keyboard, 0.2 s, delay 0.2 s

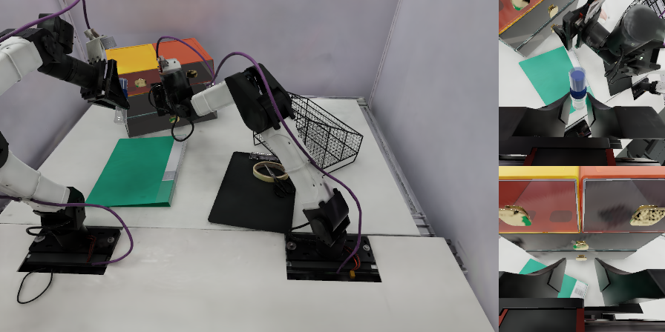R -257 509 914, -38 25 89, 92 0 40, 63. L -336 401 719, 54 66 53, 84 -36 -41, 29. Camera 637, 0 65 76, 100 0 0

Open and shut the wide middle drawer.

R> x1 L> x29
